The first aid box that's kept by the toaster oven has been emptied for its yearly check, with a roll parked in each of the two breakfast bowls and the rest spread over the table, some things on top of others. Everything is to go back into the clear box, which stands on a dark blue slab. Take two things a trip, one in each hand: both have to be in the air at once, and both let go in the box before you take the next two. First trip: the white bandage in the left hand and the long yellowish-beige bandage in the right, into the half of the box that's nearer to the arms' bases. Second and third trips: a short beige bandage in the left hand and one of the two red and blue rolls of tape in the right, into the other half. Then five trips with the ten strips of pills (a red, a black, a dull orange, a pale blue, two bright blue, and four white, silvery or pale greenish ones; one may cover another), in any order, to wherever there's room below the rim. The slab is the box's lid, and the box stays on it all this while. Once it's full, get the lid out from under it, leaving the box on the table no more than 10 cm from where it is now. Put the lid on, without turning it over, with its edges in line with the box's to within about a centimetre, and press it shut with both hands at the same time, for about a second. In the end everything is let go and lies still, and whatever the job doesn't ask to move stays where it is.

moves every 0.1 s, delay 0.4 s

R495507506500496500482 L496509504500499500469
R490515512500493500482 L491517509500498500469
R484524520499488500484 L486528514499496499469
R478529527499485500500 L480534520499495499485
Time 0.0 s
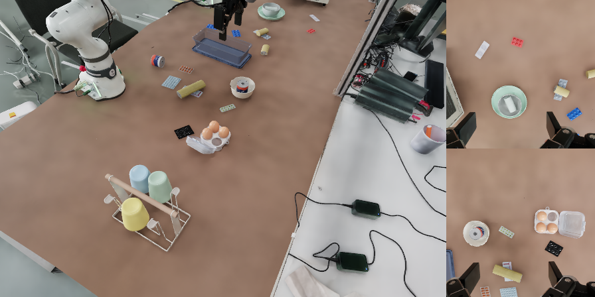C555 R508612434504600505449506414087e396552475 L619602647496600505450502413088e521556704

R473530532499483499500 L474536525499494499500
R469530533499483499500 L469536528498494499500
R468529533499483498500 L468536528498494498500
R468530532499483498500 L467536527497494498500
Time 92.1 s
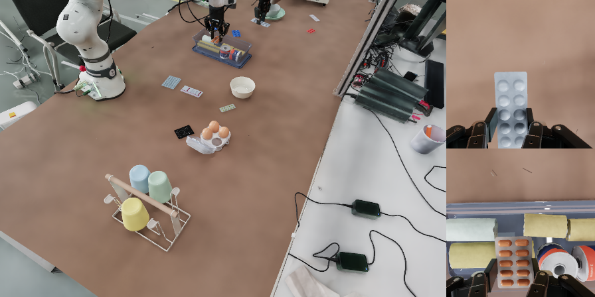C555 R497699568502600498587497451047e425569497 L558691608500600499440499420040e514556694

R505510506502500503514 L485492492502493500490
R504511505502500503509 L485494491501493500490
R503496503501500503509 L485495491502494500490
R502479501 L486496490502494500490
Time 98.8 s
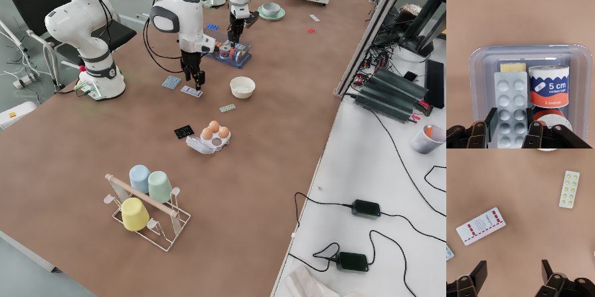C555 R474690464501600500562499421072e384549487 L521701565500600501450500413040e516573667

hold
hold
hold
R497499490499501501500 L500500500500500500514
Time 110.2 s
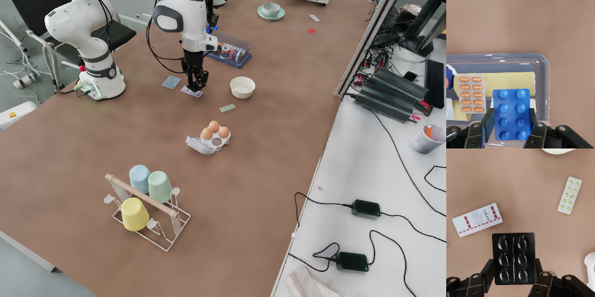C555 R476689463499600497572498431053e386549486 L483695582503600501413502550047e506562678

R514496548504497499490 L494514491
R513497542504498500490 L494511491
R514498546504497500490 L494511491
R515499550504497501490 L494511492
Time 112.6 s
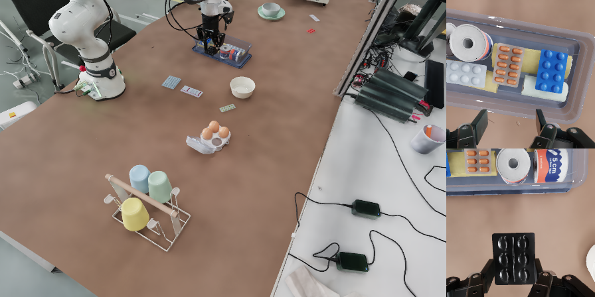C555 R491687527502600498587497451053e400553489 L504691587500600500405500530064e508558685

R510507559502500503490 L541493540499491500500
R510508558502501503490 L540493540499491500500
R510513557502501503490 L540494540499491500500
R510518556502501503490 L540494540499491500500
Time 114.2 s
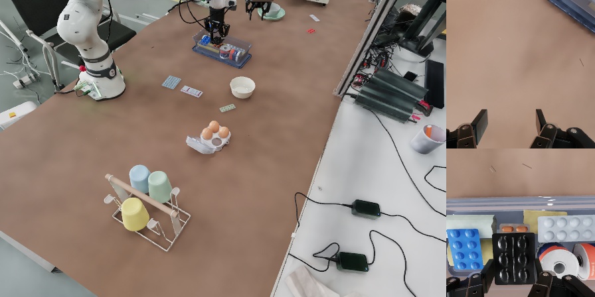C555 R497699566501600499587499451053e425569497 L554691615501600501400501491064e510553698

R502511509 L534492531498492501500
R501511508 L536492530498491501500
R501509506 L536493529498491501500
R501505503 L535494527498492502500
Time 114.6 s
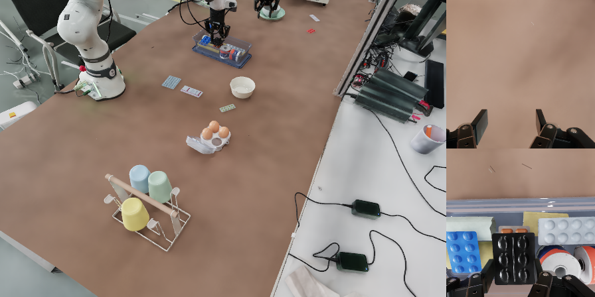C555 R497700567501600499587499451053e426570498 L567691624501600502402501480064e512554700

L535496527499492502500
R501498499 L536498526499492502500
R500497499 L535500525499492503500
R499497499 L536502525499492503500
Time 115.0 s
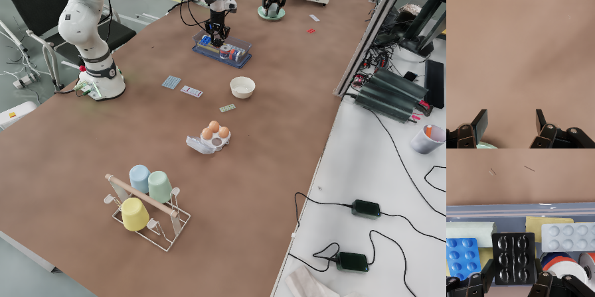C555 R497703569500600499587500451053e427571499 L578690631502600501404502471064e514554702

R498498498 L538502526500492504500
R498498498 L537502525500492504500
R498498498 L538501526500492503500
R498498498 L537501525499492503500
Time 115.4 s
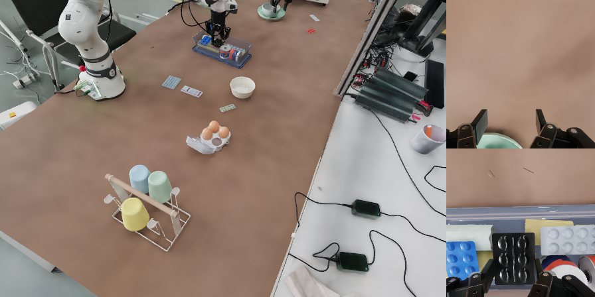C555 R498704569500600500587500451053e428572499 L590689638503600500408503461064e517554703

R498498498 L535501524500493503500
R498498498 L523500518500495503500
R498498498 L519500515500496503500
R498498498 L516499512500497503500
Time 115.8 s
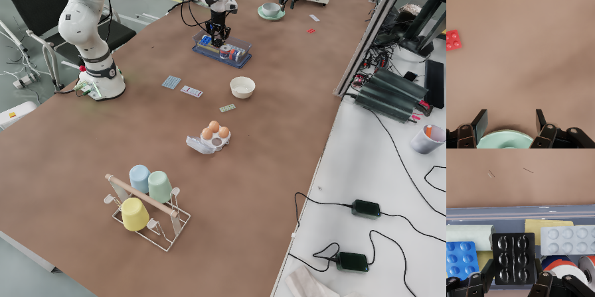C555 R498704569500600500587500451053e428572499 L603690645502600500412502452064e523556703

R498498498 L515499512500497503500
R497499498 L513499512499497502500
R497500498 L510499511499498502500
R497500498 L507499510499498503500
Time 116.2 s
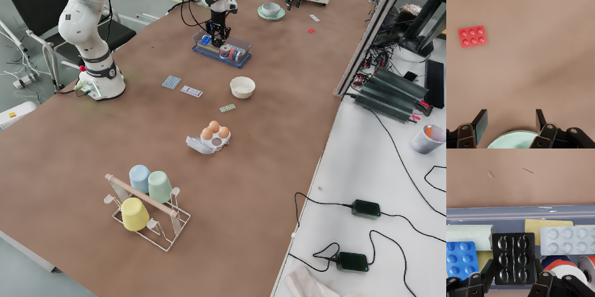C555 R498703569500600500587500451053e428572499 L612690650502600501416502445064e528558704

R498500499 L505499508499498503500
L505498507499498503500
L505498507499498503500
L505498507499498503500
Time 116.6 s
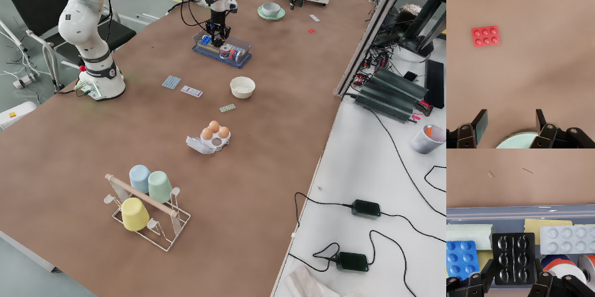C555 R498703569500600500587500451053e427572499 L617690652502600501418502443064e530559704

L503498506499498503500
L500499505
L498499504
L496499503
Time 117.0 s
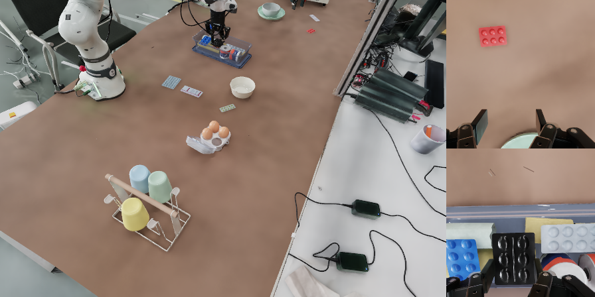C555 R498703569500600499587500451053e427571499 L620690654502600501419502441064e531560704

L496498503
L496498503
L496498502
L496498500
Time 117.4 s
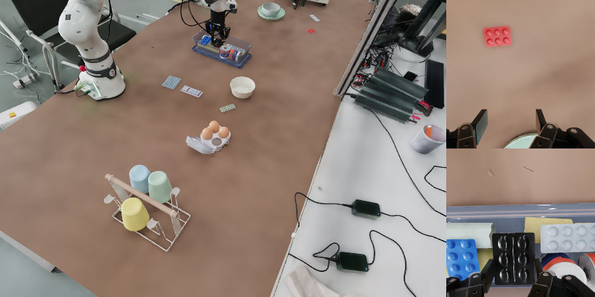C555 R498703569500600499587500451053e427571499 L621690654502600501419502441064e532560704

L496498498
L497498498
L498498498
L499498500
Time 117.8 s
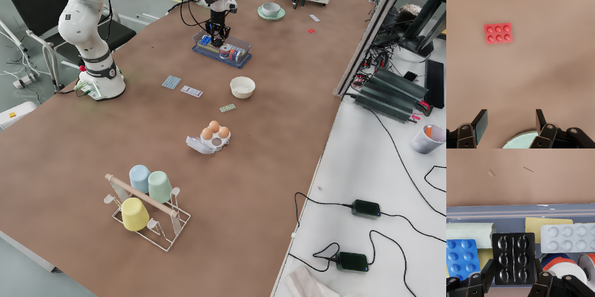C555 R498703569500600499587500451053e427571499 L621690656500600501420501439064e532560704

L499498500
L499498501
L499498501
L499498501
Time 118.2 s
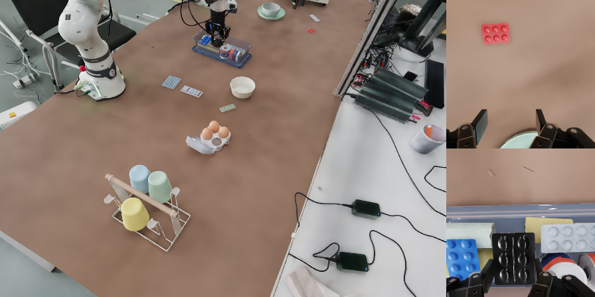C555 R498703569500600499587500451053e427571499 L620690655499600500420499440064e532560704

L499498501
L499498501
L499498501
hold
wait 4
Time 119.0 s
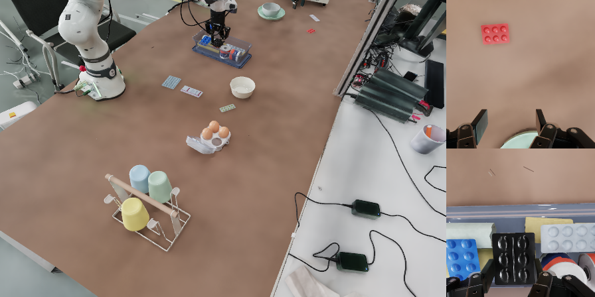C555 R498703569500600499587500451053e427571499 L620690655499600500420499440064e532560704

hold
R500501500501500500514 L508501506500502500500
R500501500501500500509 L516501511500503499500
R500490500501500500509 L528500517500505499500
R499479500 L538500520500506500500
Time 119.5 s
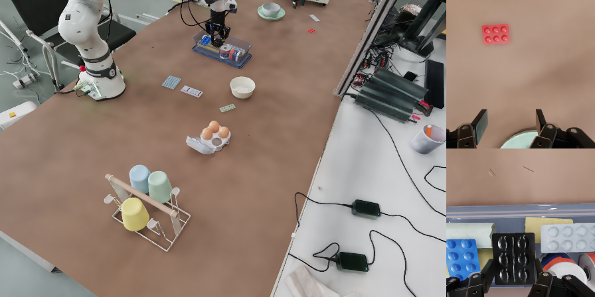C555 R498703569500600499587500451053e427571499 L620690655499600500420499440064e532560704

R495467495500500500525 L545502521501507500500
R491458488499500500525 L550505520501507500500
R483462477499499499523 L552510518501507500500
R476469468499498499511 L552514518501507501500
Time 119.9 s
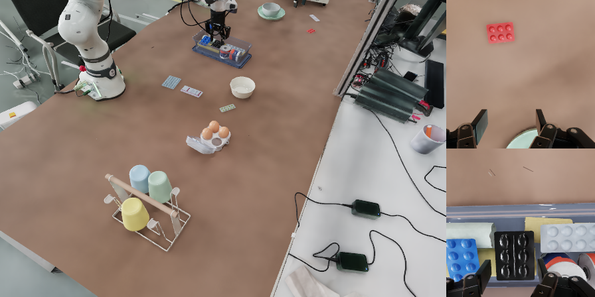C555 R498702569500600500587500451062e427571499 L623689659500600500418500443064e532560705

R469482460 L552518518501507501500
R467490456 L552521519501507501500
R467495456499498498500 L550527518501507500500
R468496457500498497500 L548532518501507500500
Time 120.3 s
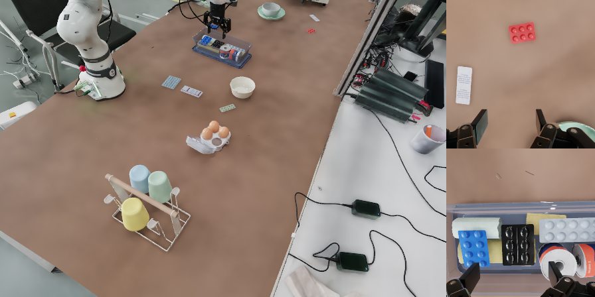C555 R495692566499600501588502452087e420565496 L636686667500600499413500450064e538563707

R469496459500498497500 L543540515502507500500
R470494459500498497500 L540545514502507500500
R471493459500498496500 L534550510502505500500
R472492459500498496500 L530554509502503499500
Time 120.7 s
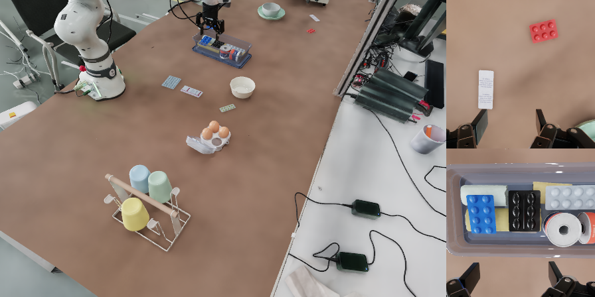C555 R487690556497600500588503453087e411559494 L646689672500600499411499455064e545568708

R473492459500499495500 L526552506503502498500
R473492459499499495500 L522548504503502498500
R474492459499498495500 L518540503503502498500
R475491459499498495500 L516533503503502497500
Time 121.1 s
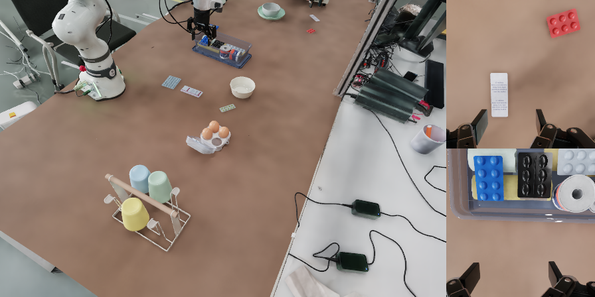C555 R477691544496600500590504456087e399554493 L653699676498600498408497460064e553576709

R476491459499498494500 L515524503504502497500
R477491458499498494500 L514517504504502497500
R477492459500498494500 L513513504504502497500
R476493461500498495500 L513511504504502497500
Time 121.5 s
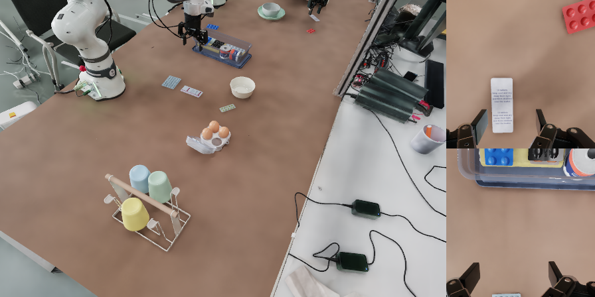C555 R467691533495600501590505457087e387550495 L656710677497600497408496460064e558583708

R476497464500498495500 L512512504504502497500
R477501466500498495500 L511512504504502497500
R478508470501498494500 L509512503503501498500
R480514472501497495500 L507510500
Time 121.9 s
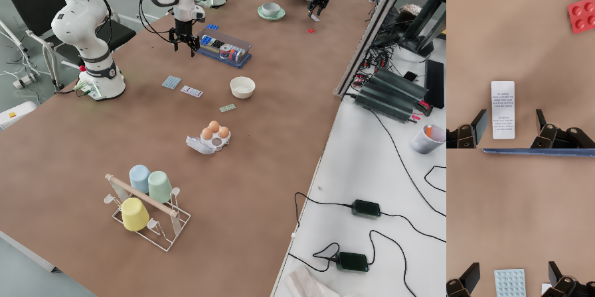C555 R458692521495600500591504459087e374549497 L657712676497600497408496460064e560585708

R483521476501497495500 L504505499
R486527480501497496500 L502501499
R492530488502498496500 L500498499
R496532494502499497500 L499496500
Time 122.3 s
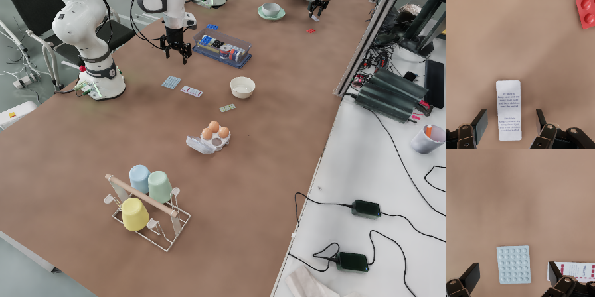C555 R449695509496600499592503460087e366549497 L659714678499600499407499462064e561586708

R500531499503500499500 L498497501
R503528502 L498498502
R506524503 L497498502
R508519503 L497498501
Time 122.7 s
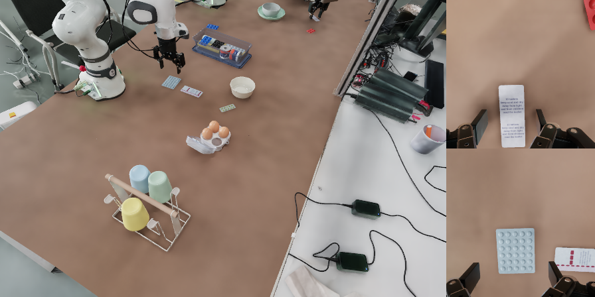C555 R443703501499600498593500463087e368549496 L660716677500600500407500462064e562588707

R509515504 L497498501
R510511506 L497498500
R510509507 L497498500
R511509508 L497498500
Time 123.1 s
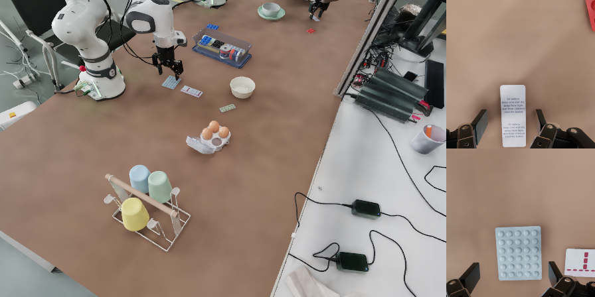C555 R441712500498600500592501462087e379549494 L660716677500600500408500462064e562588707

R511510508 L497498500
R511509508 L497498500
R511507508 L497498501
R511505509 L497499501
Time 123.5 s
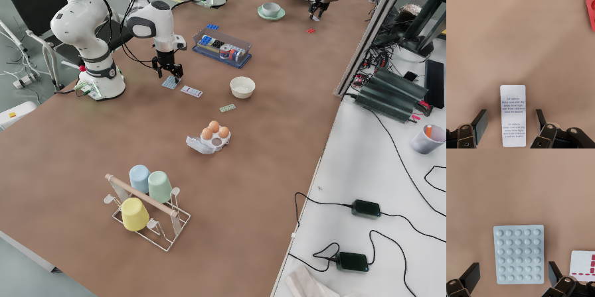C555 R440714499498600499593502463087e385550492 L660716677500600500408500462064e562588707

R512502509 L496499501
R512501509 L496500500
R512500508 L497500500
R512500508
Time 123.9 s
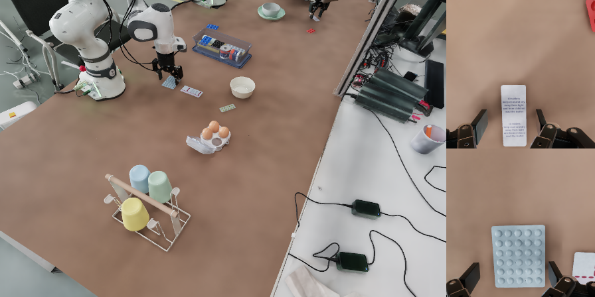C555 R440717499498600499593501463087e390550491 L660715677500600500408500462064e562588707

R509500507
R506501505
R503501502
hold
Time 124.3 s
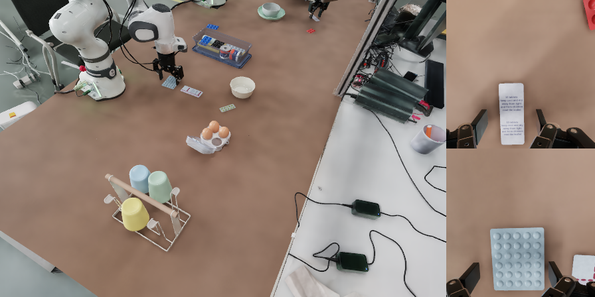C555 R441717500499600499593501463087e391551490 L659715677500600500408500462064e561587707

hold
hold
R499499498
hold
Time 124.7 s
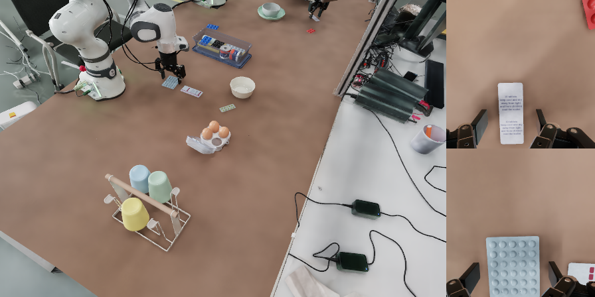C555 R443717501499600500593501462087e392551490 L659715677500600500408500462064e561587707

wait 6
L501501500
R499499499499499499460 L501501500500500500460
R499499499499499499460 L501501500500500500460
R499499499499499499460 L501501500500500500460
R499499499499500499460 L501501500500500500460
R499500499500501500460 L501501500500500500468
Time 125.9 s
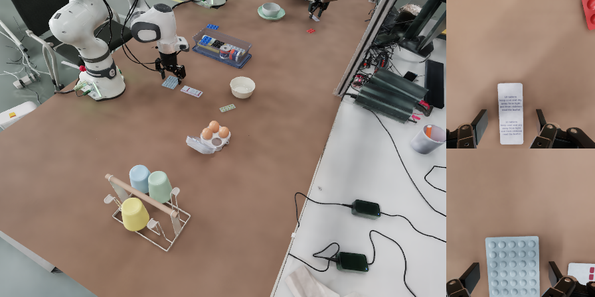C555 R443717501499600501593501462086e393551489 L659715677500600500408500462064e561587707

R499500499500501500460 L501501500500500500470
R499500499500501500460 L501501500500500500470
L501501500500500500470
hold
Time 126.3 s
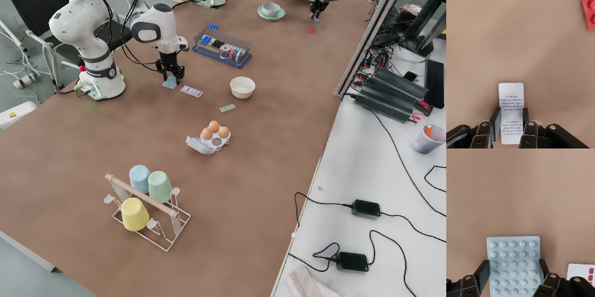C555 R443717501500600500593500463066e393551489 L659715677500600500408500462031e561587707

hold
hold
hold
hold
hold
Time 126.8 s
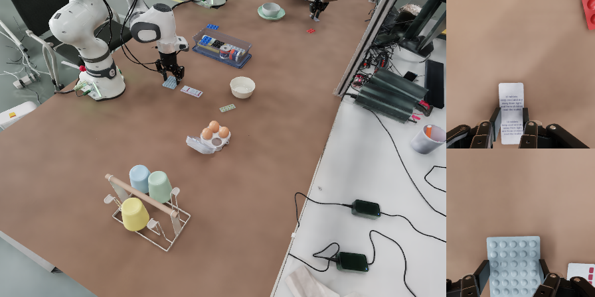C555 R443717501500600500593500463066e393551489 L659715677500600500408500462031e561587707

hold
hold
hold
hold
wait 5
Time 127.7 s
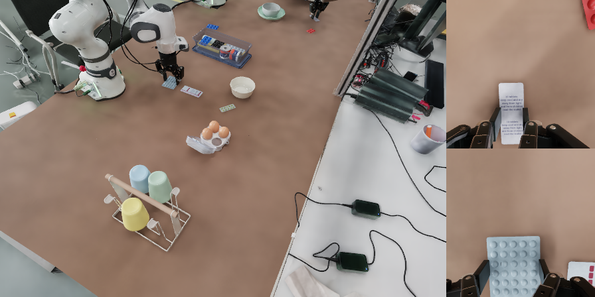C555 R443717501500600500593500462066e392551490 L659715677500600500408500462031e561587707

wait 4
R500484501 L501490500
R500469501 L501479500
R503448505499500500490e408492523 L498463498500498500490
R509430512 L495448497500496500490
R520424522498501496490 L486439492500494500490
R526426529499502496490 L477435488500493500490
R530445536500503497490 L469445484500493501490
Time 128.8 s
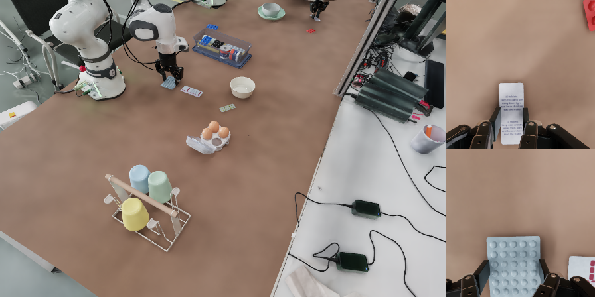C555 R442715500497600501592503461066e387550491 L660714677500600500408500461031e561587707

R532463541500504498490 L461457482500494501490
R531478542501504500490 L458469482500495501490
R532490544501504502490 L455478480500495501490
R534496545501503503490 L454483479499495501490
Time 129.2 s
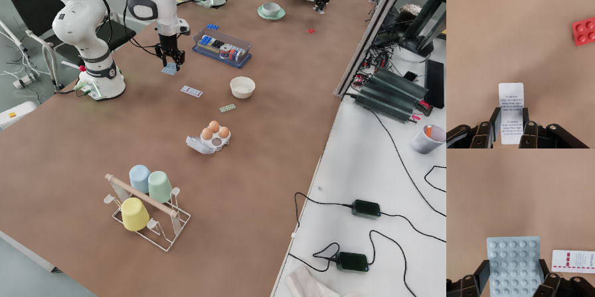C555 R446696505499600499592500462066e362550497 L661700675501600500410501456031e557581707

R535501544500503503490 L455485479499494501490
R538503544500503504490 L455488479499494500490
R540504545500503504490 L455489478498494500490
R540504544501503503490 L456491479498495499490
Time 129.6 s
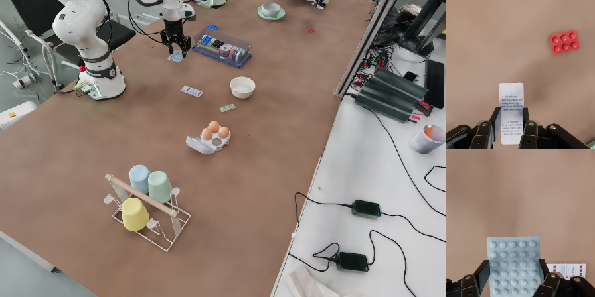C555 R453687515503600500591497459066e358551498 L653692669500600501412501452031e551575706

R541504545501504503490 L456491478498495499490
R541504545501504503490 L456491478498494499490
R541504544501504502490 L457491479498494499490
R541504546502504502490 L457491479498494499490
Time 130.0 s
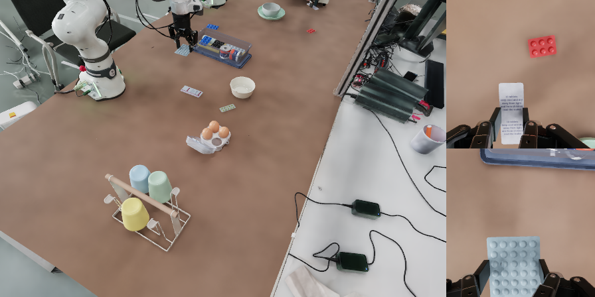C555 R461687526502600499591497458066e369550499 L644690662499600502415500448031e546571704

R541504546502504503490 L457491479498494499490
R540503544502504503490 L458491480498494499490
R541504545501504503490 L457491480498494499490
R542504547501504502490 L457492480498494499490
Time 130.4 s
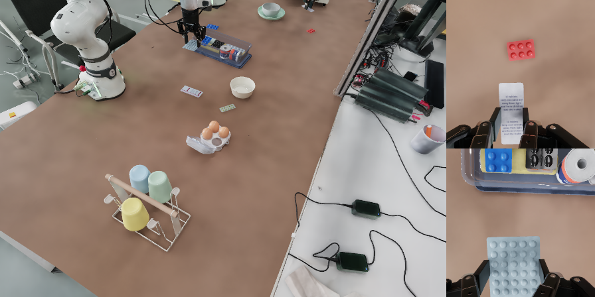C555 R469687537502600498590497456066e383550497 L635690655499600502417500444031e542567702

R540505546501504502490 L458492481498494499490
R541507546501504501490 L458492481498494499490
R543508543500504501490 L458491481497494498490
R543509541500504501490 L459491482497494498490
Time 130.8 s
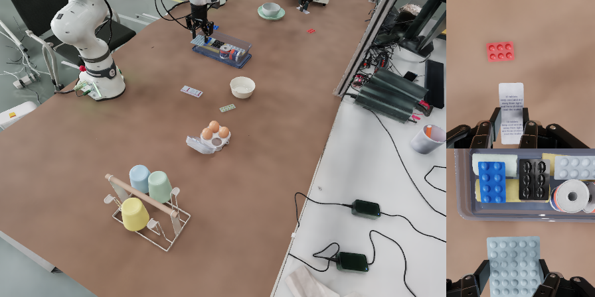C555 R478687548501600499589498455066e396553494 L626690648499600502420500440031e538565701

R542519538499504501490 L456491481498494499490
R541530536499503501490 L454491479498493499490
R535533528499503501490 L459492483498494499490
R528538519499503501490 L458492481498494499490
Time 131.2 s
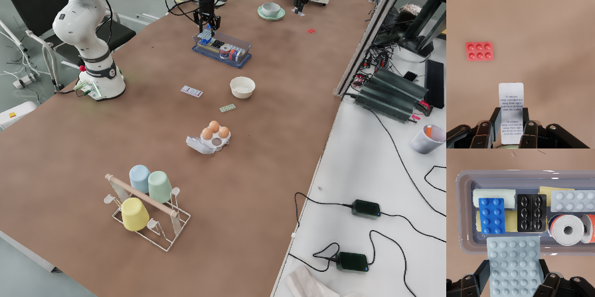C555 R487686562501600501588500453066e410558495 L616690640499600502423501436031e534563699

R524540511498503500490 L456492481498493499490
R520534505498503499490 L462492485498494499490
R518530503498503499490 L460492483498494499490
R517528503499503498490 L458492482498494499490
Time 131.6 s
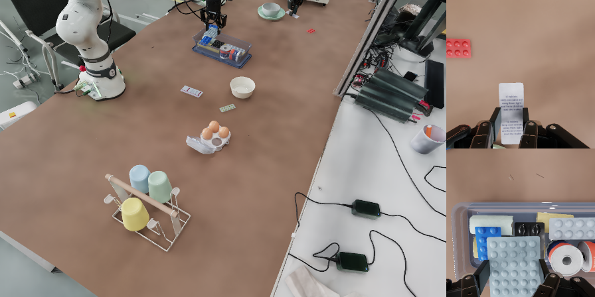C555 R493690571500600501588501453066e419564497 L607690633499600502426501432031e530561698

R516523502499503498490 L463492486498494499490
R516519502499503498490 L461492485498494499490
R515516502499503498490 L459492483498494499490
R516513502499503497490 L464492487498494498490
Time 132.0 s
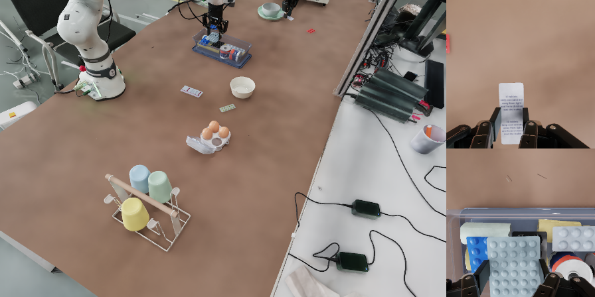C555 R494698572498600501588502453066e425569498 L597690625499600502430501428031e527560696

R516513502499503497490 L461493485498494498490
R515513501499503497490 L459493484498494498490
R512512502 L465493488498495499490
R508509502500501499514 L463492486498494499490
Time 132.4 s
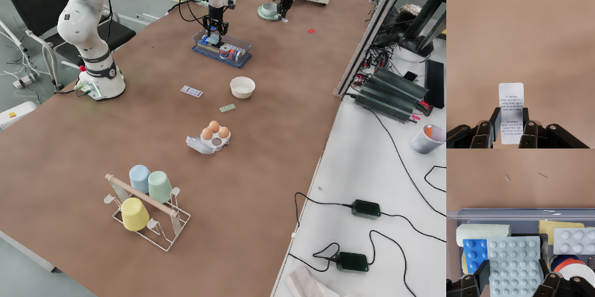C555 R494699572497600501588503453066e427571499 L589690619499600502433501425031e525560694

R505505502500501500510 L462492485498494499490
R502500501500500500510 L467493489498494499490
R501484498500500500490 L464493486499494498490
R499469495499500500484 L462493484499494498490
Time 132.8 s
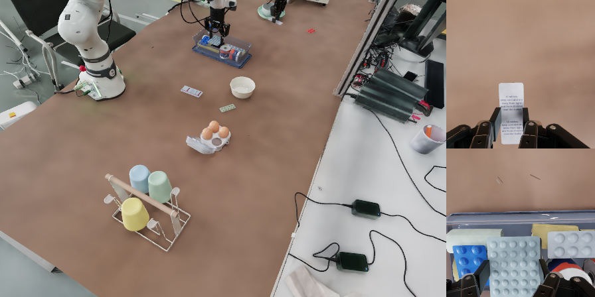C555 R497702572500600500587500451066e428572499 L579690611499600502437500422031e522559692

R497467494499500500487 L467494488499495498490
R495463481499502501500 L467494487499495498490
R493463470500504502500 L469494487499495498490
R491466463500505503500 L472494488499495498490
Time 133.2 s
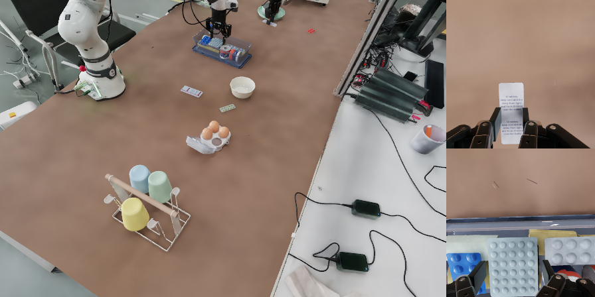C555 R499703573500600501587500450068e430574499 L570690605498600501441500419031e520559691

R489475453500506503500 L471495486499495498490
R487484447500506503500 L470495483499495498490
R485491447501505504500 L471495482499496498490
R485494446501505503500 L474496481499497498490
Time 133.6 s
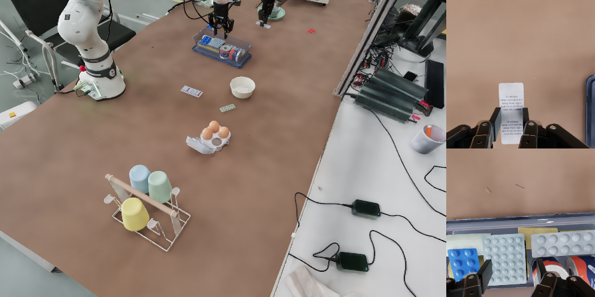C555 R503694571503600500585497448061e427571498 L560689598498600501446500416031e518559689

R487495447502506502500 L476497480
R488495449502506502500 L479499481
R488494448502506502500 L476500477
R489494447501506501500 L473501473
